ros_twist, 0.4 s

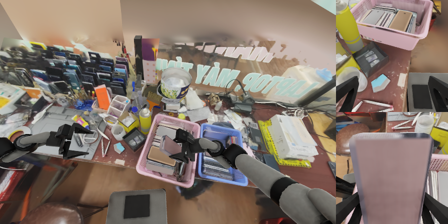R 287 -217 234, 11 78 -61, 98 -20 -9, 67. L 330 146 223, 3 -88 -47, -100 -3 -1, 89. Camera 96 -135 814, 55 -10 -83, -6 -99 8

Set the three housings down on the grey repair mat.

right_twist: {linear: {x: 0.049, y: 0.229, z: 0.036}, angular: {x: 0.72, y: -0.16, z: 0.15}}
right_gripper: {position: 0.053}
left_twist: {linear: {x: 0.010, y: -0.036, z: 0.025}, angular: {x: -0.75, y: -0.01, z: -0.02}}
left_gripper: {position: 0.089}
